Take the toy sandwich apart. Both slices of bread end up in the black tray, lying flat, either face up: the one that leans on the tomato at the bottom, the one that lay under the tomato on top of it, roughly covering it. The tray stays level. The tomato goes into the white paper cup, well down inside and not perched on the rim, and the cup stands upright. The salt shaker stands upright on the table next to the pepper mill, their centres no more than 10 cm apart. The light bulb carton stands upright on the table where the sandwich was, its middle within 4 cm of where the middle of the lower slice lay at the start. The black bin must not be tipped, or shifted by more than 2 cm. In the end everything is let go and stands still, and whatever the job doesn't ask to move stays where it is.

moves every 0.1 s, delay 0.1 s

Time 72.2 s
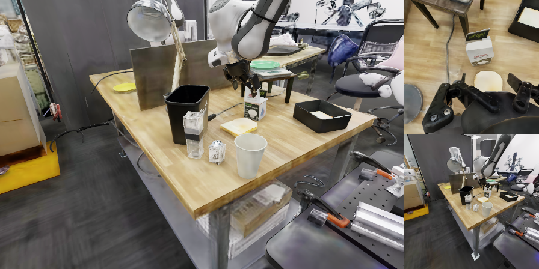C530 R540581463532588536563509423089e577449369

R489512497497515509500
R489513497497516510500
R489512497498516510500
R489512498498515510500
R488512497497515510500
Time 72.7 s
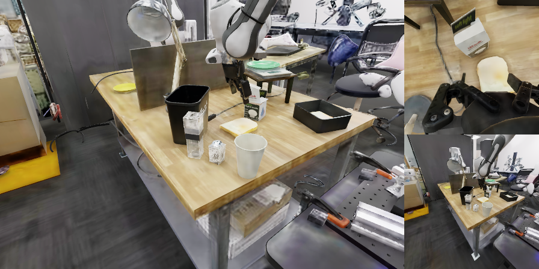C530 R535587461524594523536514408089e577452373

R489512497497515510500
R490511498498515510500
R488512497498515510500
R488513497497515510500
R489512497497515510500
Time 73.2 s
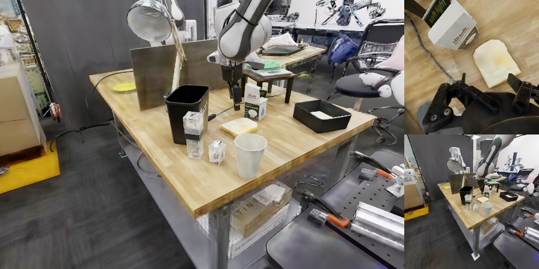C530 R530592459512598513506513401089e578454377

R489512498498515510500
R488512497498515510500
R493508498499508506500
R494506499499507506500
R493505499498510507500
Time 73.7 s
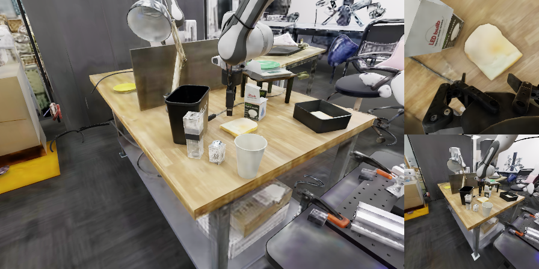C530 R525597457500600508481508402089e579457380

R493507498498509507500
R497506500499505503500
R496505499500505503500
R494504498499507505500
R494506498499508506500
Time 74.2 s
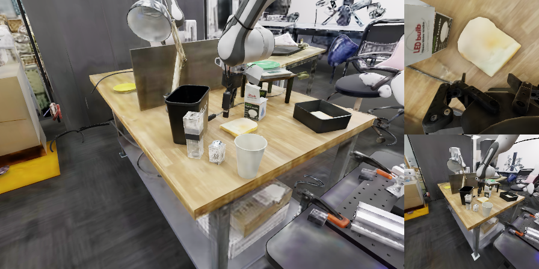C530 R523599456493600506467503406089e580458382

R495507500499508505500
R496504500500504503500
R497502500
hold
hold
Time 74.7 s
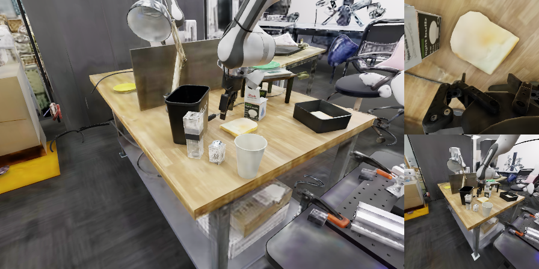C530 R521601456488599506460501408089e580458383

hold
hold
hold
hold
hold
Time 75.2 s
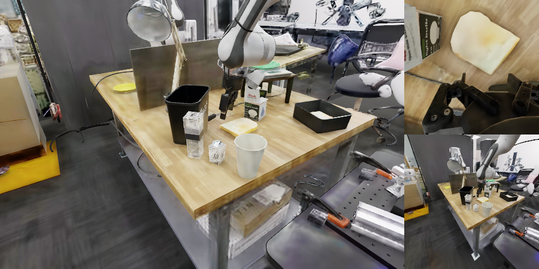C530 R521601456487599506460500408089e580459383

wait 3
R497510500
R495521501
R495528502500499500500
R496526502
R498516501
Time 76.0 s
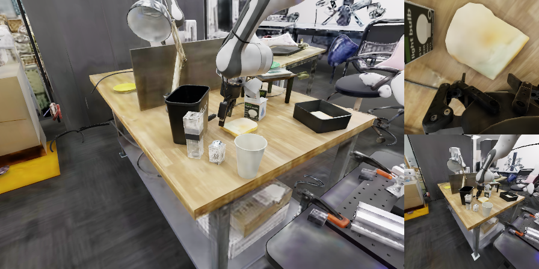C530 R520610456487599506460500408089e578464386

R499511501
R508505497
R516502493500501500500
R526499486500504499500
R531497482499505498500
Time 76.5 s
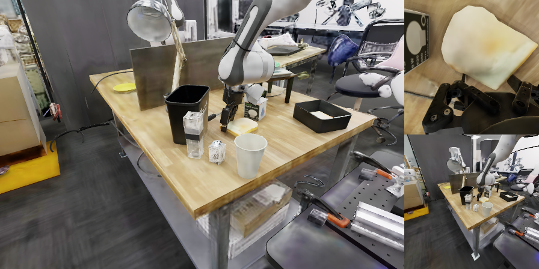C530 R524615455488599506459500409089e578466388

R520498487499503498500
R520499489499504498500
R525500486498505497500
R525499486499504497500
R522497487499504497500
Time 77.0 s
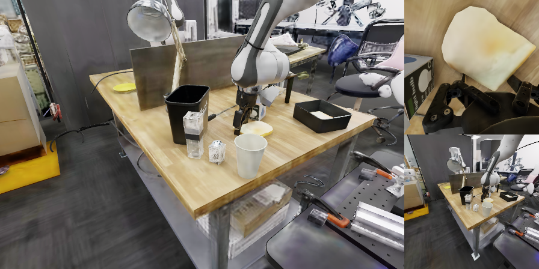C530 R537615448492600504452500412089e581461386

R525499484498505496500
R522500487499504497500
R521497488499504498500
R525499486498505497500
R525499487498504497500
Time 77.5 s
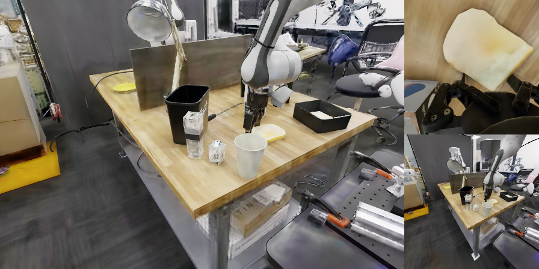C530 R548615442497600502446500416089e583457383

R524498487499504498500
R525498485500505499500
R522499488500503499500
R522498489500503500500
R524498487500505500500
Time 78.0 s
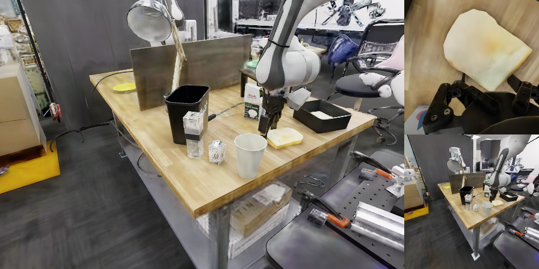C530 R560615435500600500440500420089e586453381

R522499488500504500500
R520498488500503500500
R517499488500503500500
R522499487500504500500
R514498492
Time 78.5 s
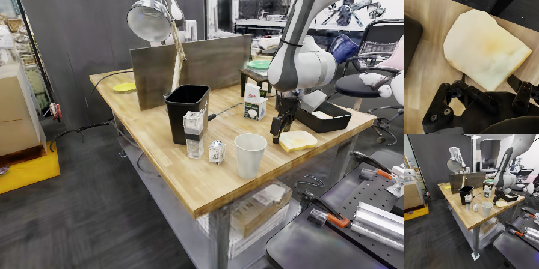C530 R572615430501600500434500425089e590451381

R509498494
R509498493500502500500
R512499492
R508499494
R506499496500501500500
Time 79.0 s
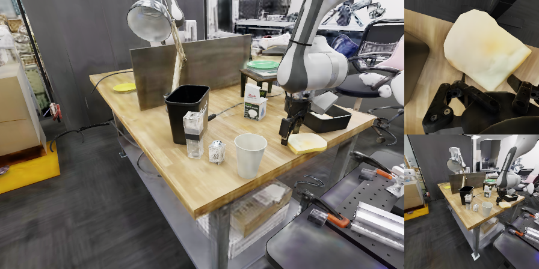C530 R577615427500600500432501427089e593449381

R506499496
R507498495500502500500
R507498495
R505498496
R502499498
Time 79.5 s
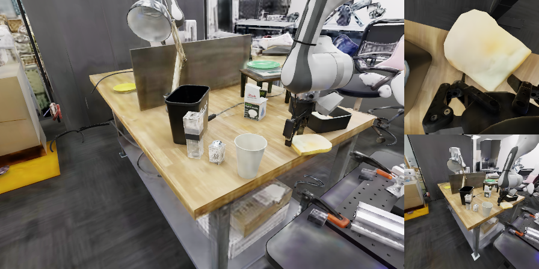C530 R581615425501600500431501428089e595448380

hold
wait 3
R498487501
R496475502
R503468498497505505500
R511471494495509509500
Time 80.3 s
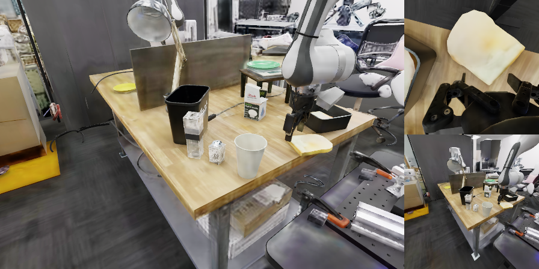C530 R579608425499600500429499429089e597444376

R521480495494510512500
R517486495493511513500
R512491493493511515500
R515493494493511515500
R521496494493512514500
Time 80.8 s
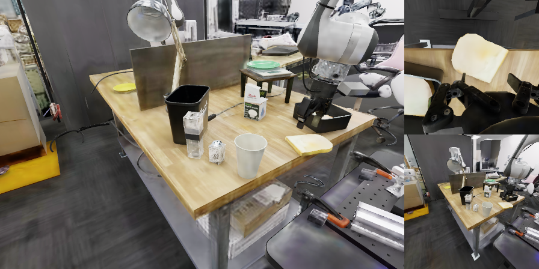C530 R589600422477597491419476447089e614438371

R521499494493512514500
R523503492494511514500
R526506493494511514500
R526507494494512513500
R522506495493512514500
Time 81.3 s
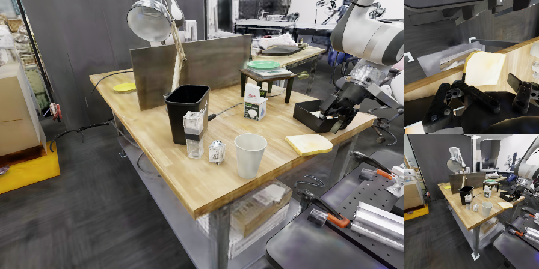C530 R602600418451587488419450470089e627440373

R516508494494510513500
R514511495495509512500
R500515497497505506500
R490515499
R485513500
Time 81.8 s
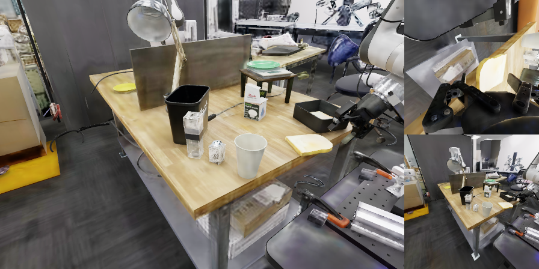C530 R608606415435575489426434488089e640447379

R492508500
R497506499
R497506500
R494508500
R494508500
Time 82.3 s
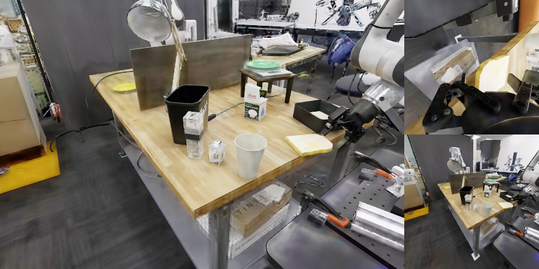C530 R604610415435576489426434487089e639449382

R495507500
R495506500
R495506500
R497504501
R499502501
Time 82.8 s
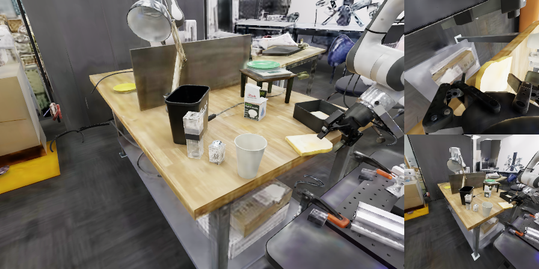C530 R602612414435576489426434487089e640452385

hold
hold
hold
R500501500500500500460
R500501500500500500460
R500501500500500500460
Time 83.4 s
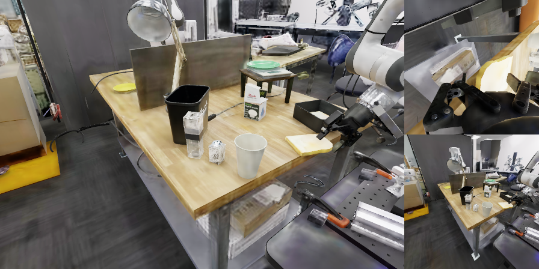C530 R602613414435576489425435487082e640452385

R500500500500500500460
R500500500500500500460
R500500500500500500460
R500500500500500500460
R500500500500500500460
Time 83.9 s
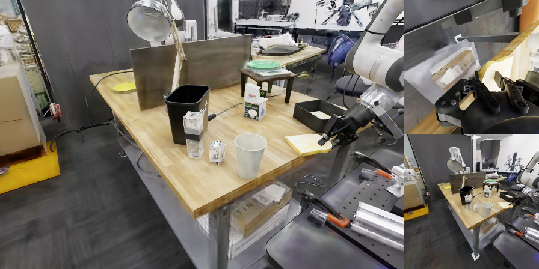C530 R602613414435576489425435487035e640452385

R500500500500500500469
R500500500500500500473
R500500500500500500473
R500500500500500500473
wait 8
R499487500
R499473501
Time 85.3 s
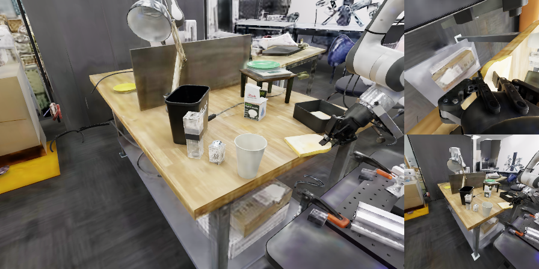C530 R602612414435575489426434487027e638451384

R491464507500500497474
R484465512500500494478
R477468515501500491483
R477466515501500491485
R480462514501500491487
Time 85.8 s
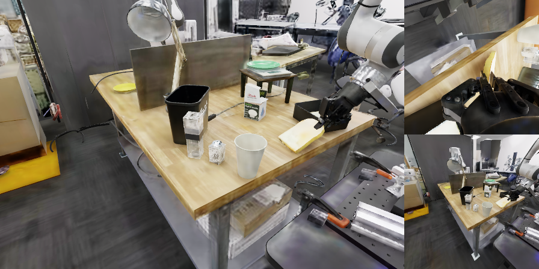C530 R594596420442581490420442486012e627439372

R483461515501500490490
R493469513501494493493
R501478511500487496494
R511486511498483500494
R513486513498482501494
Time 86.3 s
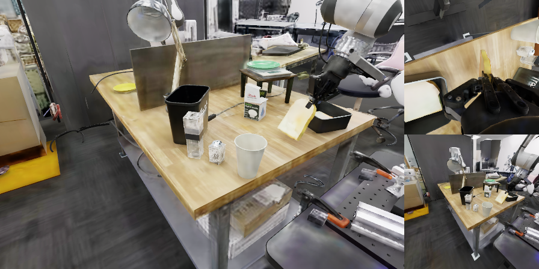C530 R589580427454588487416452474006e618432359

R513487512498481501494
R515488512498481500494
R517488513498481500494
R517488513498481500494
R518487514498481500494
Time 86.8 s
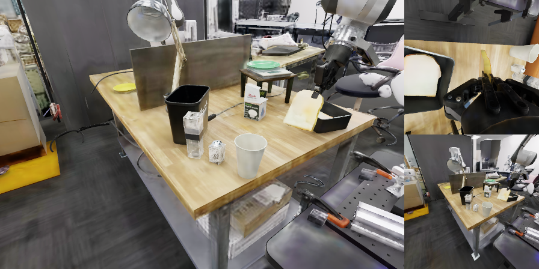C530 R595574434461587470431451447006e621435366

R518487514498481500494
R520487515498481500494
R520487515498481500494
R520488515498481499494
R520489515498481499494
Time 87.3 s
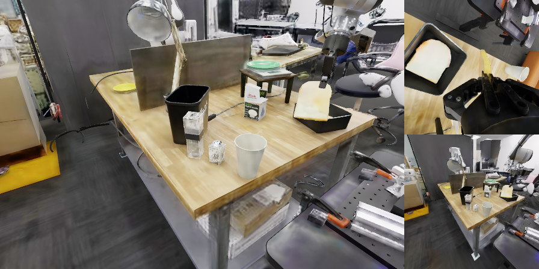C530 R604568442473586457454450427006e624440374

R519491514499481500494
R519491514499482500494
R520493513498482499494
R519493514498481499494
R517495514498481499494
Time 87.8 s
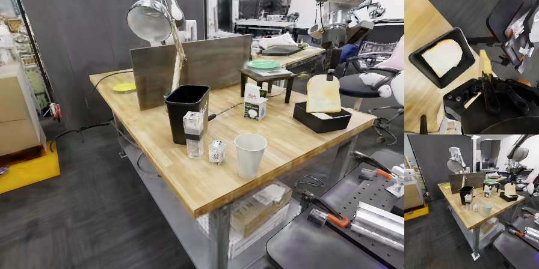C530 R612565450490586450483449416006e625445381

R518495513499481499494
R517497511499482499494
R515498509499485499494
R512498507499489499494
R511498506499492499494
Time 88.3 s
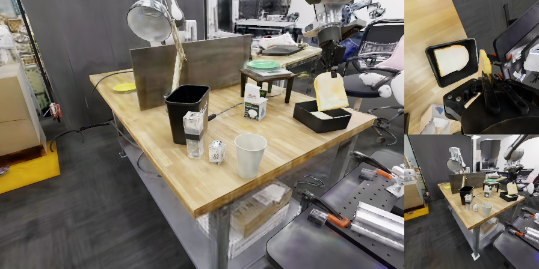C530 R618564456506586449510448415006e624450387

R510498504499493499494
R510499504499493499494
R509499504499494499494
R509498504499494499494
R508498504499495500494
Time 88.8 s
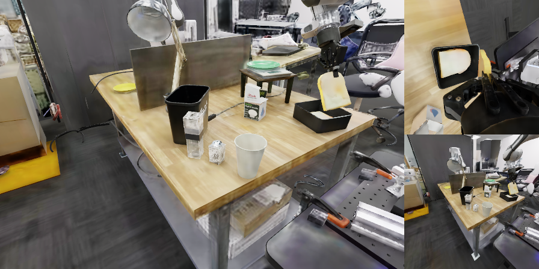C530 R621565459513585449521448417006e624452388

R506498502
R505497500
R505497499
R505497499
R503498499
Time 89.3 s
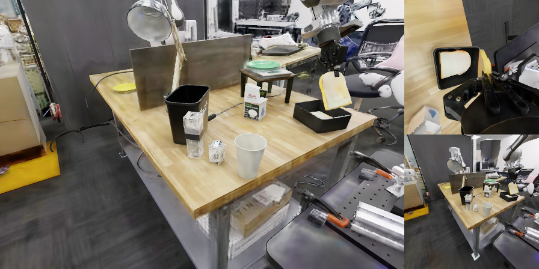C530 R623564460514585449524447418006e624452389

hold
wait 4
R499510498499502503495
R498520497498504507495
R498528498498504507495
R499526500499502504495
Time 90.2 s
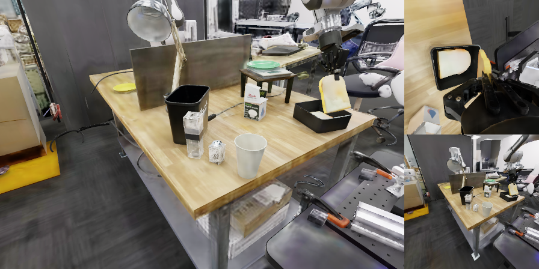C530 R623569458508584447524447419006e625454390

R496515501
R497511502
R500512501
R500514501
R499512501
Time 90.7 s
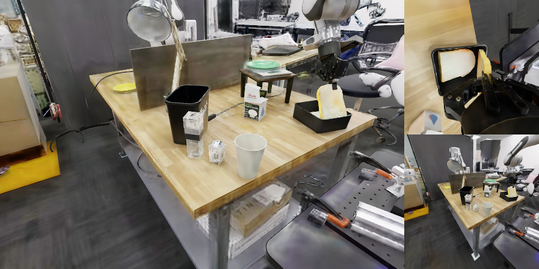C530 R622577458506584446525447419006e627458393

R500507502
R500507502
R500508501
R500509501
R500506502
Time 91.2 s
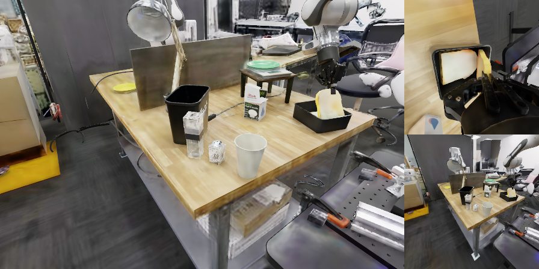C530 R622581458506584446525447419006e627459395

R500503502
R500501502
hold
hold
hold
hold
